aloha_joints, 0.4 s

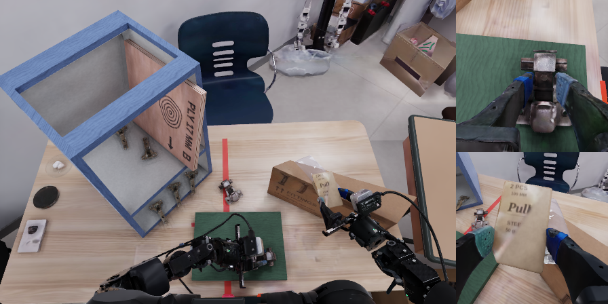R joints -41 76 -1 95 61 14 27, 294 -259 220, 85 43 -30, 43 -90 -5, 52. L joints -20 -19 69 71 -12 -28 3, 181 -96 52, 3 -83 -56, -100 -5 1, 22. Camera -2 1 925, 52 0 -85, -2 -100 -1
[-0.352, -0.333, 1.206, 1.242, -0.210, -0.492, 0.059, 0.23, -0.724, 1.327, -0.016, 1.653, 1.058, 0.246, 0.465, 0.55]

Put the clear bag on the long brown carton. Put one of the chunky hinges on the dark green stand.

[-0.359, -0.330, 1.213, 1.225, -0.197, -0.493, 0.038, 0.43, -0.561, 1.282, -0.080, 1.377, 1.018, 0.447, 0.512, 0.12]
